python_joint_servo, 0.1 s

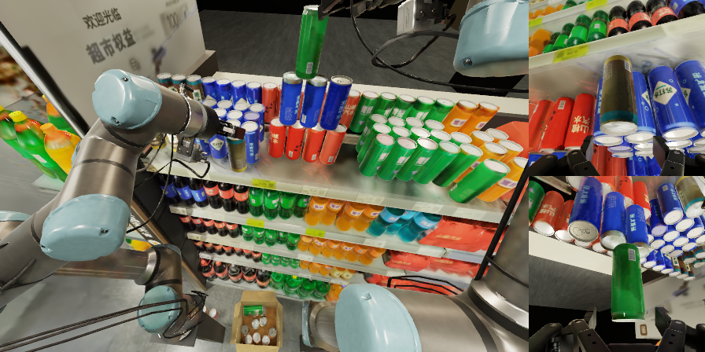R joints 88 -97 39 -89 -65 -16, 427 -99 429, 77 39 -50, -45 89 0, 73. L joints 22 -123 93 -98 -56 -35, 383 135 170, 72 -26 -64, 35 94 1, 73. Camera -79 5 502, 67 4 -75, 8 -100 2
right.servo_j([1.532, -1.689, 0.685, -1.549, -1.134, -0.277])
right.gripper.move(0.073)
left.servo_j([0.392, -2.155, 1.628, -1.717, -0.971, -0.610])
left.gripper.move(0.073)

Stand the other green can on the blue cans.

right.servo_j([1.356, -1.731, 0.775, -1.512, -1.117, -0.371])
